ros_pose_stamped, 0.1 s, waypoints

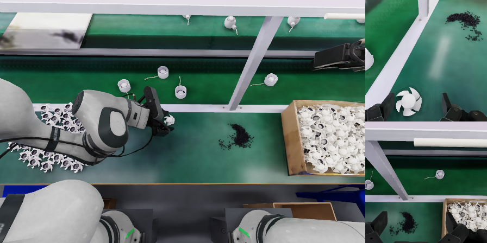R 353 -305 415, 52 -1 -86, -2 -100 -1, 89. L 398 66 40, 20 -65 -73, -95 -30 1, 74. Camera 76 27 720, 43 -2 -90, -1 -100 2
right_pose: {position: {x: 0.3525, y: -0.3046, z: 0.4155}, orientation: {x: 0.963, y: -0.011, z: 0.268, w: 0.000}}
right_gripper: {position: 0.0891}
left_pose: {position: {x: 0.3983, y: 0.0660, z: 0.0399}, orientation: {x: 0.753, y: -0.547, z: 0.290, w: 0.220}}
left_gripper: {position: 0.0745}

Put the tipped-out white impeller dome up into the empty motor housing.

right_gripper: {position: 0.0892}
left_pose: {position: {x: 0.4067, y: 0.0666, z: 0.0430}, orientation: {x: 0.759, y: -0.534, z: 0.303, w: 0.216}}
left_gripper: {position: 0.0743}
